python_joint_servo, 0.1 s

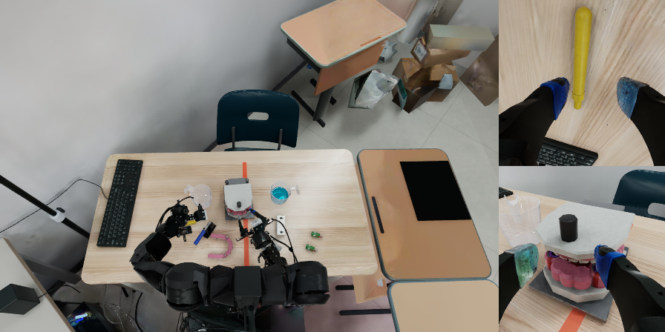R joints 3 4 -31 51 5 1 38, 325 4 114, 87 49 -3, 49 -87 -1, 47. L joints -34 -44 56 70 -15 -44 49, 300 259 58, 14 11 -98, -96 -22 -17, 42. Camera -113 7 1295, 49 -2 -87, -2 -100 1
right.servo_j([0.047, 0.068, -0.538, 0.897, 0.084, 0.025, 0.658])
right.gripper.move(0.047)
left.servo_j([-0.597, -0.769, 0.983, 1.213, -0.261, -0.772, 0.850])
left.gripper.move(0.042)

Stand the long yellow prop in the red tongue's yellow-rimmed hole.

right.servo_j([0.056, 0.081, -0.570, 0.892, 0.102, 0.011, 0.666])
right.gripper.move(0.046)
left.servo_j([-0.655, -0.738, 1.058, 1.148, -0.256, -0.775, 0.842])
left.gripper.move(0.041)
